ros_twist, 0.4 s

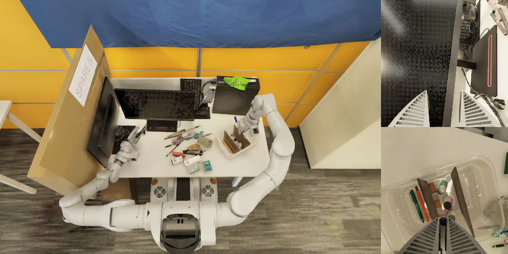R 548 -384 187, 9 8 -99, -21 98 6, 9. L 592 287 148, 92 -39 -7, -14 -13 -98, 53. Camera -130 -25 1473, 49 -2 -87, -3 -100 1

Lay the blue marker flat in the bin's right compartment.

right_twist: {linear: {x: -0.011, y: -0.113, z: -0.004}, angular: {x: -0.02, y: 0.04, z: 0.35}}
right_gripper: {position: 0.004}
left_twist: {linear: {x: 0.000, y: 0.000, z: 0.000}, angular: {x: 0.00, y: 0.00, z: 0.00}}
left_gripper: {position: 0.053}
